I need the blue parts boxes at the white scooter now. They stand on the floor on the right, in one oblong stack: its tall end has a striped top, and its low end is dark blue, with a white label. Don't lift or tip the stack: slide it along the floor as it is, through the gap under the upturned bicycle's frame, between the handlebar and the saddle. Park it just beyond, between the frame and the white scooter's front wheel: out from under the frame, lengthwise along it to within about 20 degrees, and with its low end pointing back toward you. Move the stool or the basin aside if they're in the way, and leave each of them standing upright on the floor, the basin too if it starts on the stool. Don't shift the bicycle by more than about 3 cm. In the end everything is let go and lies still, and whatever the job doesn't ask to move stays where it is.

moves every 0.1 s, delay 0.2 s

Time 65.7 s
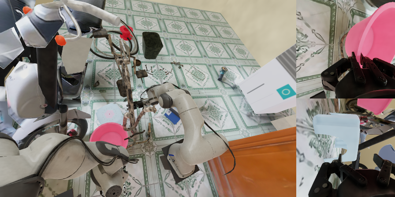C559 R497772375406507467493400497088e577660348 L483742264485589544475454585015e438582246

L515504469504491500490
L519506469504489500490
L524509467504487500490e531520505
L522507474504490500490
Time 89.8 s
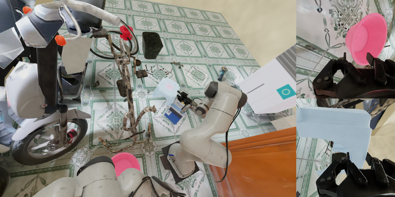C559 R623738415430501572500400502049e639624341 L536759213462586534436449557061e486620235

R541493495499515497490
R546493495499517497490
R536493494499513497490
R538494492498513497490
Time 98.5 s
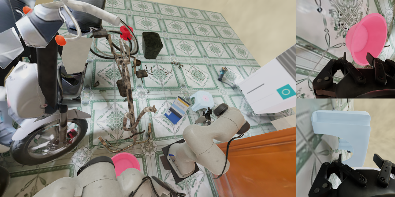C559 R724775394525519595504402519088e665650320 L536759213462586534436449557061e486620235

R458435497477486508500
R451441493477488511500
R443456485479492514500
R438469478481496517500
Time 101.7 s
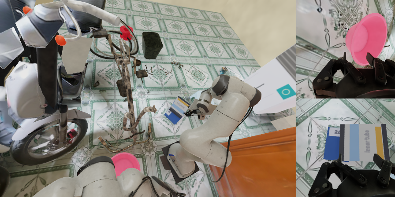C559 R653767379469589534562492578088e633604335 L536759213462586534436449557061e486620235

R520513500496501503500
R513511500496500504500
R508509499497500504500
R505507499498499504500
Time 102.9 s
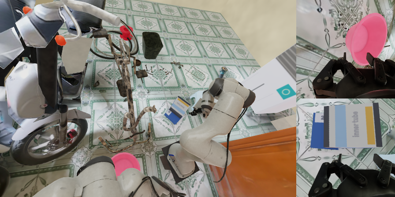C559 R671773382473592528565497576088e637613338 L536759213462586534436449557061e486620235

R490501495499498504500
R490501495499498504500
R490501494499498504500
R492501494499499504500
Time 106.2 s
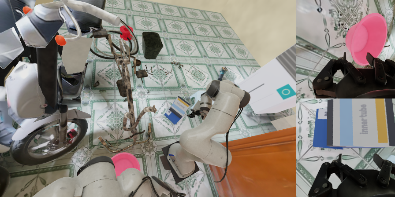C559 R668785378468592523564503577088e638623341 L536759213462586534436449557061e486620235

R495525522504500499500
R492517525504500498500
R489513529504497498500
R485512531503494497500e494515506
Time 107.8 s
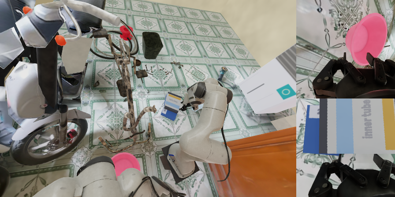C559 R647791403464592513532500595088e625634349 L536759213462586534436449557061e486620235

R451512527501486503500
R450512526500486504500
R449512524500486504500
R448513522500486504500
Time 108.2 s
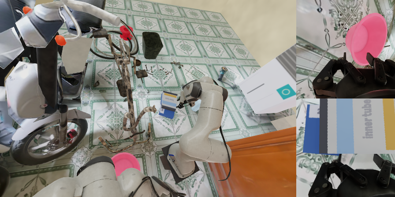C559 R638791408463593509521499598088e620635350 L536759213462586534436449557061e486620235

R447513520500486503500
R446513518500486503500
R444513516500487503500
R443512515500487504500
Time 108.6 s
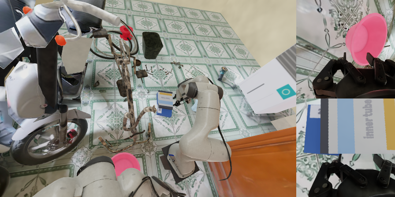C559 R626791414462593502505500600088e613637352 L536759213462586534436449557061e486620235

R455512511500491504500
R457512509500492504500
R460512507500492504500
R461512506500493505500
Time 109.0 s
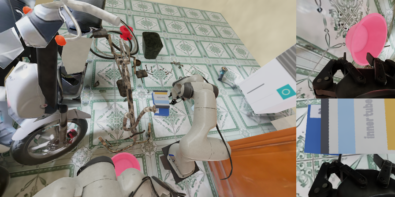C559 R615792416463593498495500600088e608638353 L536759213462586534436449557061e486620235

R465512506500494505500
R466512505500495505500
R467512504500495505500
R468512503500495505500
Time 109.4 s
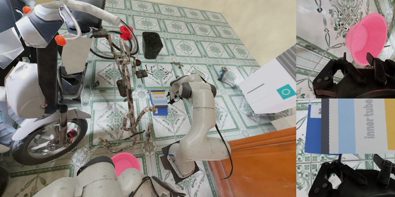C559 R611792417463593496490500599088e605639353 L536759213462586534436449557061e486620235

R468512503500495505500
R469513503499496505500
R469512503500496505500
R470512503500496505500
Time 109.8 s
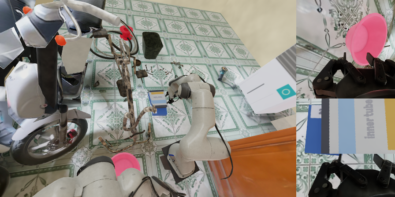C559 R607792418462592495487500599088e604639353 L536759213462586534436449557061e486620235

R472512502500497505500
R474512502500497505500
R477512502500498505500
R478512502500498505500
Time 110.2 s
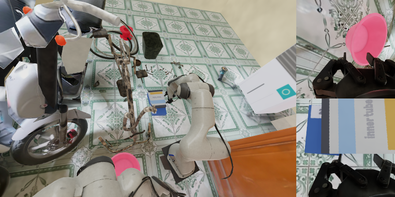C559 R605792418462592494484500599088e603639353 L536759213462586534436449557061e486620235

R479512502500498505500
R479512502500498505500
R479512502500498505500
R479512502500498505500
R479512502500498505500
R467512502499494507500
R455512501499490508500
R441513499498488511500
R433514497498488514500
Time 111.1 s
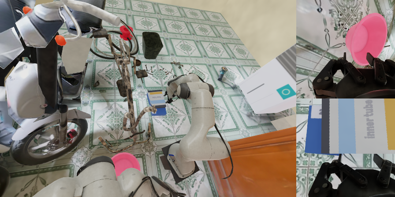C559 R603791418461592493483500599088e602640353 L536759213462586534436449557061e486620235

R429513494497488516500
R429514492497488517500
R446513495498491514500
R447513494498492514500
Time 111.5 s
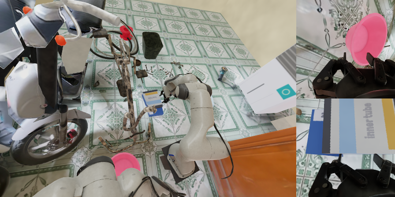C559 R590792417455588486473501596088e601642353 L536759213462586534436449557061e486620235

R446512492497492514500
R452512493498494513500
R447512491497494514500
R443511489497494515500
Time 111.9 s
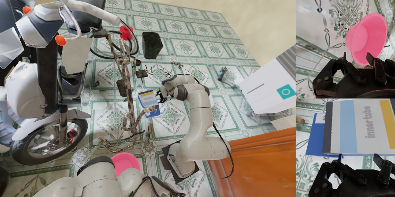C559 R577793414447582479466502594088e599646353 L536759213462586534436449557061e486620235

R449511490497495513500
R445513487497495514500
R442512485497495515500
R450512487497496513500
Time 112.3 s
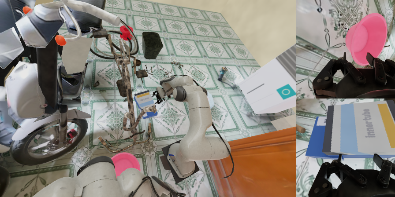C559 R568793412442577474462502592088e599649353 L536759213462586534436449557061e486620235

R447511485497497514500
R445509485496497515500
R452509487497498514500
R449508486497499515500
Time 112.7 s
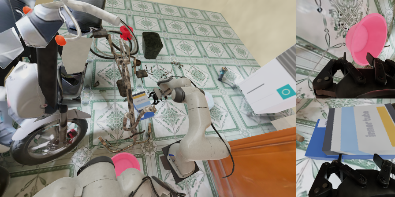C559 R557794407437571469458503591088e597653353 L536759213462586534436449557061e486620235

R446507484497500515500
R452507487497501514500
R446506484497502516500e498531494
R434506479495503519500
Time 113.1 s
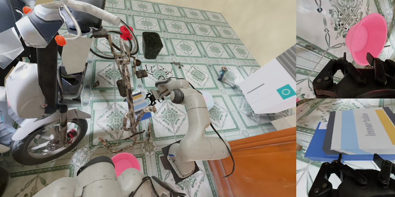C559 R549795403433565465456503590088e596657352 L536759213462586534436449557061e486620235

R442506483496503517500
R446505484496504517500
R447504486497505517500
R456502491498506515500
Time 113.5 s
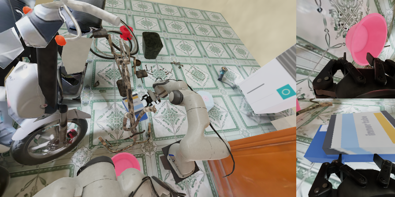C559 R537795397427557462455503589088e595661351 L536759213462586534436449557061e486620235

R452502489497506516500
R449502488497507517500
R455502491498507515500
R451503490498508515500
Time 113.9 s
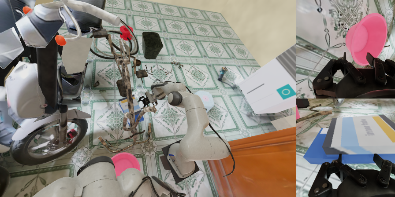C559 R527795392422548461457503590088e594665350 L536759213462586534436449557061e486620235

R451502489498508515500
R458503493499508513500
R453504491500508511500e486521491
R448505490501509510500e481517492
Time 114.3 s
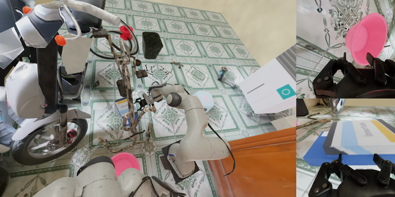C559 R515795386416538462460503591088e592669349 L536759213462586534436449557061e486620235

R453506491501508508500
R447507488501508505500
R445508486502508503500
R455508490502507502500
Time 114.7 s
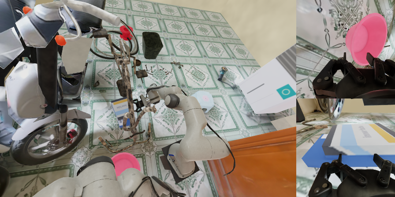C559 R507794384412533465463502593088e590671348 L536759213462586534436449557061e486620235

R443508488502510503500e475506493
R430509483502511503500e468507490
R440509484502509502500
R443510484503507500500
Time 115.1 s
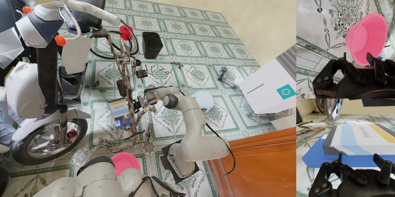C559 R498794381411531467466502594088e586671347 L536759213462586534436449557061e486620235

R449511487503507500500
R459511491503507500500
R461511492502508501500
R464511494502508501500
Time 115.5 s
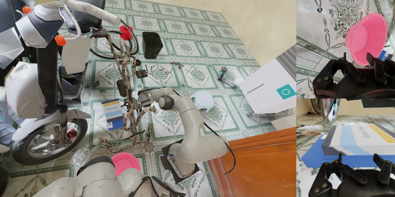C559 R482794375410531470469502595088e578671345 L536759213462586534436449557061e486620235

R467511495502507501500e478511488
R469511496502507501500e477511487
R473512498503506500500
R478510500503505500500
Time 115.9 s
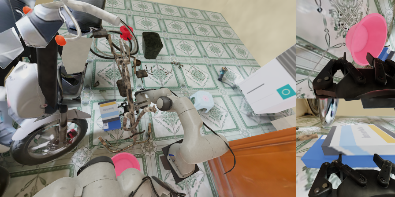C559 R475794372409530473472502596088e574671344 L536759213462586534436449557061e486620235

R481511501503504500500
R483511502503504500500
R483511503503505500500
R482511503503505500500e484510488
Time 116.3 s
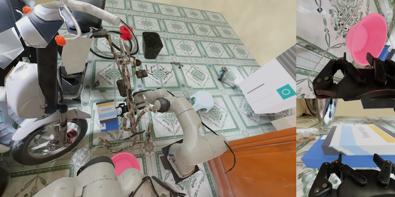C559 R471794371409530473473502596088e570671342 L536759213462586534436449557061e486620235

R482511502503505500500e483510488
R484511503503504500500
R487510503503504500500
R490510503503503500500
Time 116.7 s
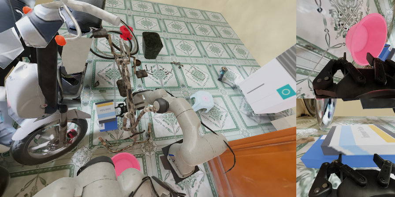C559 R469794370408530475474502597088e569671341 L536759213462586534436449557061e486620235

R491510503503504500500e492511492
R500500500500500500500
hold
hold
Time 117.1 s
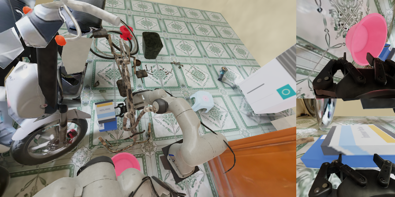C559 R468794370408531475474502597088e568671341 L536759213462586534436449557061e486620235

hold
hold
hold
hold
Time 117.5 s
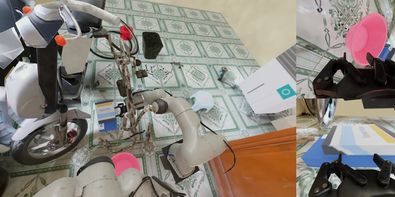C559 R468794370409531474473501596088e567671341 L536759213462586534436449557061e486620235

hold
hold
hold
hold
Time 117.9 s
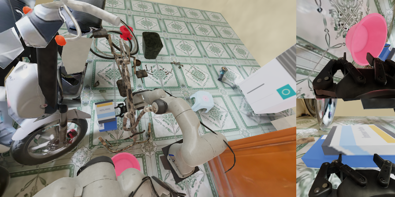C559 R468794370408530474473502596088e567671341 L536759213462586534436449557061e486620235

R513499505
R526497508
R540495512
R550492516
R554490517
R556489515
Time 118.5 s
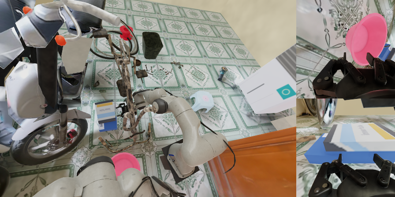C559 R475794372409532474473503596088e569669342 L536759213462586534436449557061e486620235

R555489512
R554489509
R551484507
R550480506e523474512
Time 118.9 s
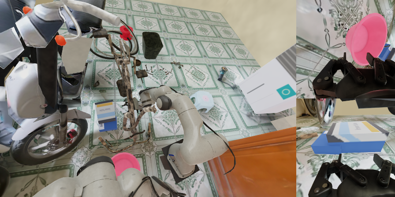C559 R490792378408531476476503597088e575665346 L536759213462586534436449557061e486620235

R548477506
R549465505
R549454505
R544444503
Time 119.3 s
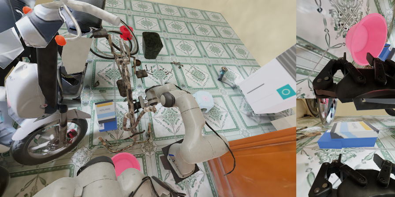C559 R502788382408531476476503597088e580659349 L536759213462586534436449557061e486620235

R539437500
R526452495
R516469490501497500500
R508486487501497500500
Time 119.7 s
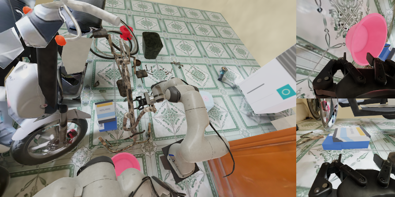C559 R513775387408531477476503597088e585647352 L536759213462586534436449557061e486620235

R505496486501497501500
R504501488501497501500
R504502490502497501500
R503501495
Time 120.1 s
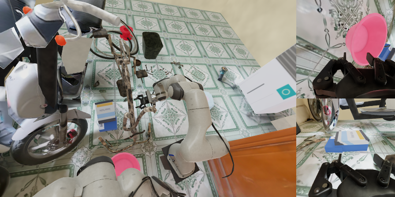C559 R515769385408531476476504597088e587639352 L536759213462586534436449557061e486620235

hold
R500498502
R499499502
R499500502
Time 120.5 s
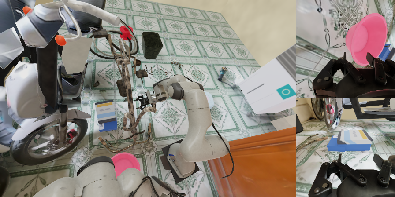C559 R516769383408531474473502596088e587639352 L536759213462586534436449557061e486620235

hold
R499502501
R499502501
R499502501
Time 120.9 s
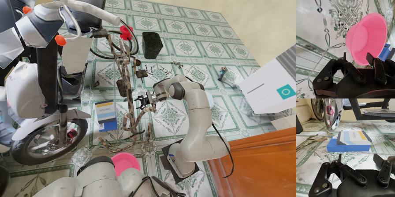C559 R516768384408530474474502596088e588639352 L536759213462586534436449557061e486620235

R500502501
R500502501
R500502501
R500502501
R500502501
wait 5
